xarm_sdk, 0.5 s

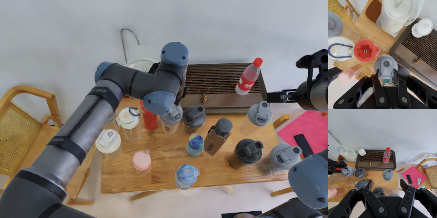R 371 -365 417, 49 -1 -87, 0 -100 1, 88. L 463 -45 213, 0 0 -100, 57 -82 -1, 49. Camera 63 13 997, 45 -3 -89, -7 -100 0
right.set_servo_cartesian([371.5, -365.0, 417.2, 179.2, -29.3, 0.3])
right.set_gripper_position(850)
left.set_servo_cartesian([463.5, -45.4, 212.6, -179.7, 0.0, 34.6])
left.set_gripper_position(475)

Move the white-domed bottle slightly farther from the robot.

left.set_servo_cartesian([464.1, -45.3, 245.9, -179.7, 0.0, 34.6])
left.set_gripper_position(848)
